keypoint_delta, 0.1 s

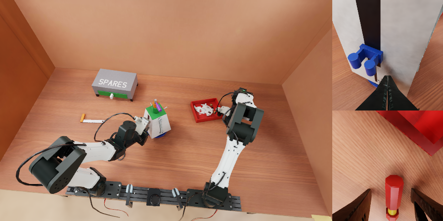R 400 906 503, 12 99 -12, 69 1 73, 52. L -77 828 435, 51 53 68, 80 1 -60, 0. Camera 920, 2 83 55, 100 -2 0

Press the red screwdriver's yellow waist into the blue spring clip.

R500500500497500497503500504 L512493503497494508497495507
